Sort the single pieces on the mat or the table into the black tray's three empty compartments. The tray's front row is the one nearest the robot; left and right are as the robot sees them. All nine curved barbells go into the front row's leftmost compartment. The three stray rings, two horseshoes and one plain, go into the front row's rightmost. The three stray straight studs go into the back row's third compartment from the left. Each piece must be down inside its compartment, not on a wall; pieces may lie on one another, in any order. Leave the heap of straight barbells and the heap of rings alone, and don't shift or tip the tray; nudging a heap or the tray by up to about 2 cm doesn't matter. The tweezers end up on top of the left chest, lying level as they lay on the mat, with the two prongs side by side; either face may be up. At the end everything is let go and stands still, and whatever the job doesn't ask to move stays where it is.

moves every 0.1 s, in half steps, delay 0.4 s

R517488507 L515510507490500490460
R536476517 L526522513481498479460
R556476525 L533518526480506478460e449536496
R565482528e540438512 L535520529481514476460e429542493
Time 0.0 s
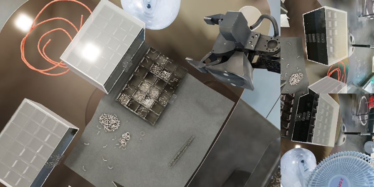C581 R531695317426556537542496591105e648633267 L472701220441560555566496575105e566636139

R571492529e539436514 L537522528479524480460
R573498528 L535522529480526482466
R574506526 L537522528481528484481
R574506529 L535524527481530486493
R568506528 L538528527479532488500
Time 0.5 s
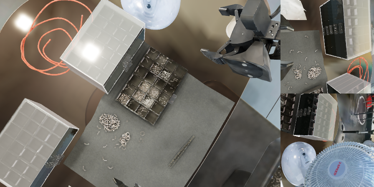C581 R539690321425555536542497591105e653625267 L480707223455577546568496573054e558642139

R561506526e515460507 L538528527480532489500
R543506516e512468514 L540526526480532489500
R530506508 L541528525482534491500
R515502504 L535530522479534495500
R508502502 L533532519477536494500e353500536
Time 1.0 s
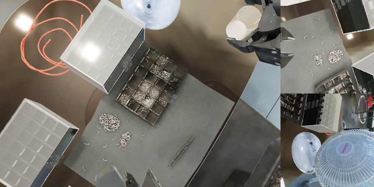C581 R554689328425555536541497591105e658614266 L489714228478590538584498554020e540653144

R504502499 L535536519475540495500e365498555
L535536519477540499500e389496567
L535534519481538501500
Re502494510 L539532517481538501500
Re504494512 L540530519483538500500e439492581
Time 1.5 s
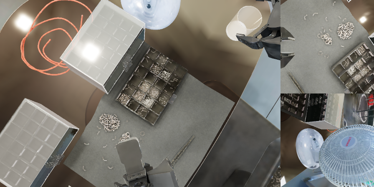C581 R560689330426556537542496591105e659610268 L500721234495596527596497529020e513657150

L539530517484538501500
L539526514486538505500
L545524513486540505500
L544524511489540505500
L543522509493540505500
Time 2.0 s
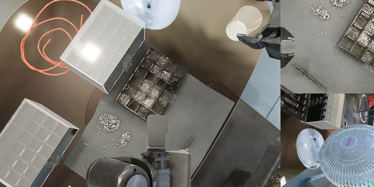C581 R561689330426556537542496591105e660609269 L511729240502600509600499493020e492656170

L524514503497524502500
L521510502498522501500e476480543
L523512506499524503500e475474551
L525510505499526503500
L513508498498516501500
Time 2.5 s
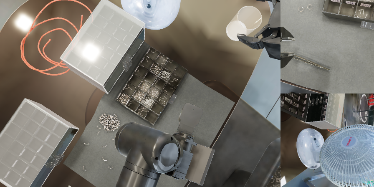C581 R561690330426556537542496591105e660609269 L523735244501600500592499461020e487654189

L509506503500512500500
L512506504500514500500e485478537
L512506504501514502500e484474543
L504508499499512503500
L507506500499510503500
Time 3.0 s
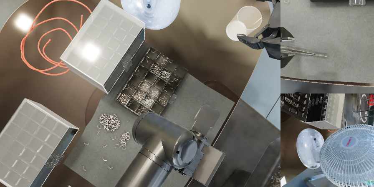C581 R561690330426556537542496591105e660609269 L528737245501600500584499446020e483650199

L507504503501506502500
L506504501500506500500e492482527
L506504501498508501500e493480532
L498504501499506503500
L499502498
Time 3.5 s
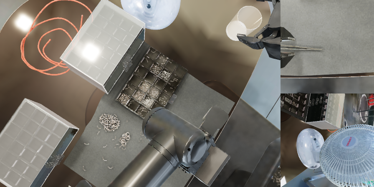C581 R561690330426556537542496591105e660609269 L532738246500600500579500438020e482646205

hold
hold
hold
L498506501
L498512501
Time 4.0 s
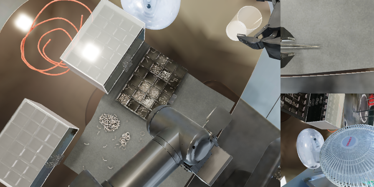C581 R561690330426556537542496591105e660609269 L533738246500600500577500436020e481644209

L500512500
L502512499
L502514499
L502512499
L502512499e501496509
L503514498
L498510497
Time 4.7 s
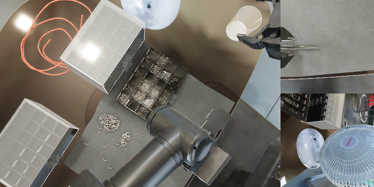C581 R561690330426556537542496591105e660609269 L532740246500600500577500436020e482644210

L499506498
L501506502
L500508500
L502508499
L502506499
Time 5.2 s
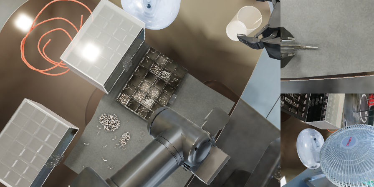C581 R561690330426556537542496591105e660609269 L533743246500600500577500436020e482644211

L502506499
L502506499
L503508498
L503508498
L502506496
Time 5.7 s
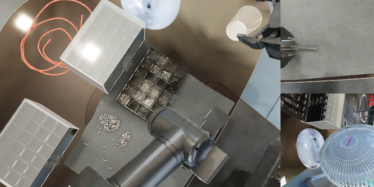C581 R561690330426556537542496591105e660609269 L532745246500600500577500436020e482644211

L502506499
L502506499
L502508499e509510492
L500500500
hold
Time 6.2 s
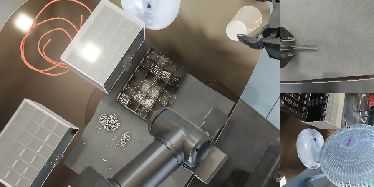C581 R561690330426556537542496591105e660609269 L532746246500600500577500436020e483645211

L500498500
hold
hold
L502500499500502500479
L502500499500502500479
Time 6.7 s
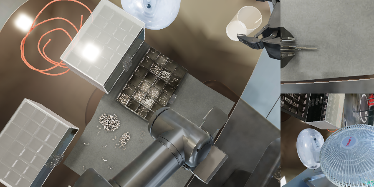C581 R561690330426556537542496591105e660609269 L532746246500600500576500436020e483645210

L502500499500500500489
hold
hold
hold
L500488500
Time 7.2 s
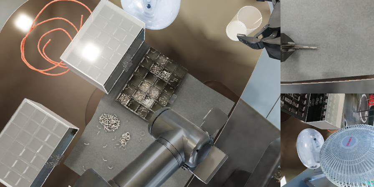C581 R561690330426556537542496591105e660609269 L532746246500600500576500435004e483645210

L500478500
L499454503
L498438504
L498428508
L500428507
L500458507e485480513
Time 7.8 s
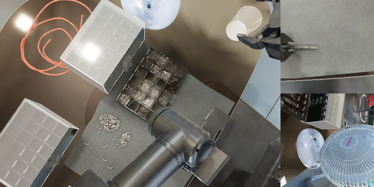C581 R561690330426556537542496591105e660609269 L533743245500600499576500435004e482645210

L502488506e487482516
L494500502
hold
hold
hold
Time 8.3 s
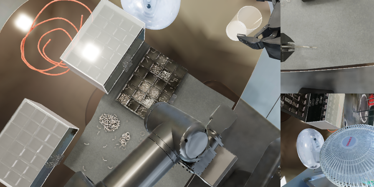C581 R561690330426556537542496591105e660609269 L533729246500600500576500436004e479643209

hold
L478488503500498500496
L459474504500496500496
L443464505500492500496
L443460505500492500496e447440500
L440460505500492500496e445430504
L435460504501494502496
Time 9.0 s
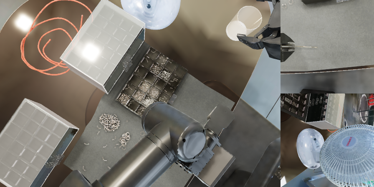C581 R561690330426556537542496591105e660609269 L530728246500600500577500436004e477640209

L436462503499494503496
L441458507500494500496
L441458507500492500496e460436488
L439458506501492502496e462430490
L436462503501492502496
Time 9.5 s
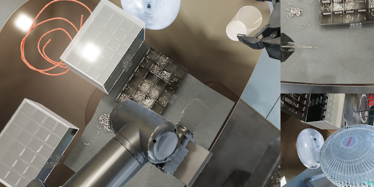C581 R561690330426556537542496591105e660609269 L515718247500600499581500442004e465628207

L435466501500492500496
L433472505500492500496
L430476507501492502496e479444483
L429484506501492502496e480444485
L425490504499494503496
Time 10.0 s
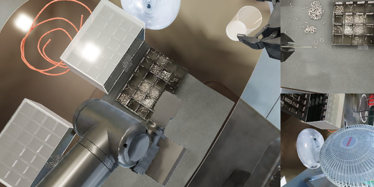C581 R561690330426556537542496591105e660609269 L500708248500600499585499448004e457615202

L428496501498492501496
L427498504500492500496
L426502502501492502496
L425502501501490502496
L427502500500490500496
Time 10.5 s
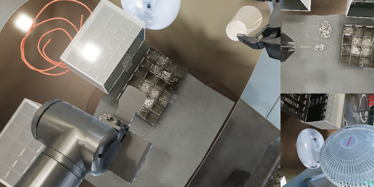C581 R561690330426556537542496591105e660609269 L483704249501600499588499453004e453604197

L426500502498492501496
L426500502498492501496
L425502504499490503496
L425502501501490502496
L425502501500492500496
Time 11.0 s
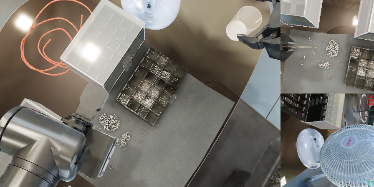C581 R561690330426556537542496591105e660609269 L465704250501600500591499459004e451599193

L425500501498492501496
L423500502498490501496
L426502502500490500496
L425502501499492503496
L454500500
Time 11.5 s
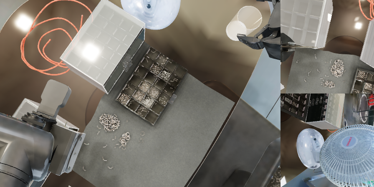C581 R561690330426556537542496591105e660609269 L448704251501600500594499465004e451597192

L463504499500496500496e502514503
L462510502499494498496e503520505
L461512500500494500496
L475508503
L483510500500496500496
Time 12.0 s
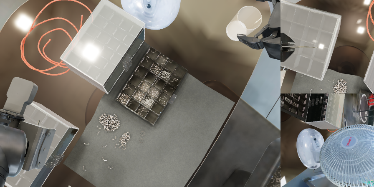C581 R561690330426556537542496591105e660609269 L431704252500600500596500471004e451596195

L487516499
L490518500
L492514498
L493514497500498500496
L493512497
